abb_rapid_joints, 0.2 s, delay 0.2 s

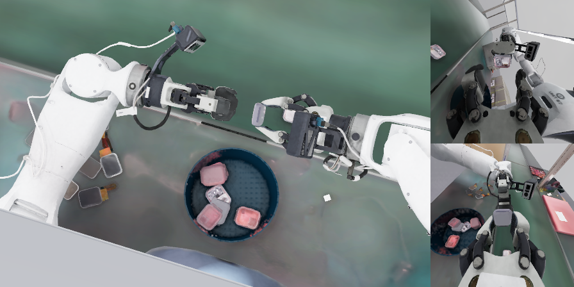R joints -6 -44 -9 -84 -48 -41 -24, 441 -14 201, 0 97 -25, 96 7 25, 36. L joints 58 -77 -77 -65 -24 -23 -83, 443 48 186, 4 -99 13, -29 11 95, 63. Camera 183 -7 1225, 18 5 -98, 29 -96 0
T_ROB_R: MoveAbsJ [-5.5,-44.4,-8.7,-84.2,-48.4,-41.0,-24.4], vmax, fine, tool0;
T_ROB_R: g_MoveTo 35.7;
T_ROB_L: MoveAbsJ [58.3,-76.8,-77.2,-64.9,-24.2,-23.4,-82.8], vmax, fine, tool0;
T_ROB_L: g_MoveTo 63.3;

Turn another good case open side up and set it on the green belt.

T_ROB_R: MoveAbsJ [-6.6,-45.4,-8.3,-81.7,-49.9,-41.2,-28.0], vmax, fine, tool0;
T_ROB_R: g_MoveTo 24.6;
T_ROB_L: MoveAbsJ [56.3,-75.4,-71.3,-62.4,-29.4,-25.2,-80.6], vmax, fine, tool0;
T_ROB_L: g_MoveTo 63.5;
